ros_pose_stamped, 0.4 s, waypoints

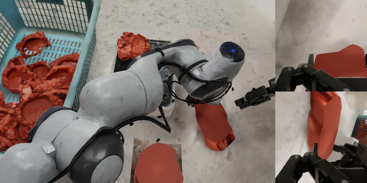R 449 -378 93, -14 83 -53, -20 50 84, 71. L 506 -278 22, 6 2 -100, 30 -96 0, 88. Camera 77 -4 954, 46 -3 -89, -7 -100 0
right_pose: {position: {x: 0.4486, y: -0.3784, z: 0.0935}, orientation: {x: 0.123, y: -0.867, z: -0.483, w: 0.012}}
right_gripper: {position: 0.0707}
left_pose: {position: {x: 0.5064, y: -0.2781, z: 0.0220}, orientation: {x: -0.988, y: -0.149, z: -0.032, w: 0.004}}
left_gripper: {position: 0.0883}

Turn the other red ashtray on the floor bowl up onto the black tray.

right_pose: {position: {x: 0.4487, y: -0.3785, z: 0.0933}, orientation: {x: 0.123, y: -0.867, z: -0.483, w: 0.012}}
right_gripper: {position: 0.0702}
left_pose: {position: {x: 0.5068, y: -0.2782, z: 0.0196}, orientation: {x: -0.988, y: -0.149, z: -0.034, w: 0.005}}
left_gripper: {position: 0.0882}
